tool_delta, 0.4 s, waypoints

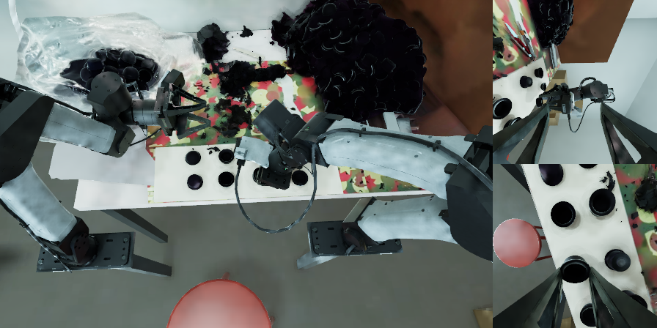R 38 665 257, -36 93 4, 23 4 97, 39. L -98 553 356, 100 0 -3, 0 -100 0, 73. Camera 719, 0 92 39, 100 0 0

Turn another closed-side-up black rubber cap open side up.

R483500514494459510496 L499497497501501497501
